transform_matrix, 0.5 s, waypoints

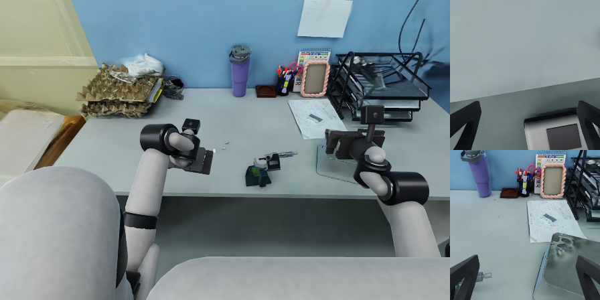R 539 -272 263, 96 1 -26, 1 -100 0, 89. L 506 162 165, 48 -9 -87, -18 -98 0, 89. Base. Camera 62 59 677, 70 1 -71, 0 -100 -1
right matrix: 0.264 0.010 0.964 0.539 0.002 -1.000 0.010 -0.272 0.964 0.000 -0.264 0.263; gripper: 0.089
left matrix: 0.860 -0.179 0.477 0.506 -0.157 -0.984 -0.086 0.162 0.485 -0.001 -0.875 0.165; gripper: 0.089
base: 0.000 0.000 0.000

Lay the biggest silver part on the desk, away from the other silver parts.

right matrix: 0.265 0.008 0.964 0.539 0.005 -1.000 0.007 -0.273 0.964 0.003 -0.265 0.262
left matrix: 0.858 -0.180 0.481 0.506 -0.157 -0.984 -0.090 0.162 0.489 0.002 -0.872 0.165
base: 0.023 -0.008 0.000
